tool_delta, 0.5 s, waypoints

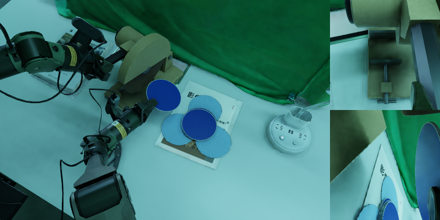R -36 722 411, 66 20 72, 31 -95 -2, 3. L -159 567 444, 42 77 48, 76 0 -65, 24. Camera 829, 1 88 47, 100 -1 0

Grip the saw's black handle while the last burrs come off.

R480510517504513550497 L501501504500500500532
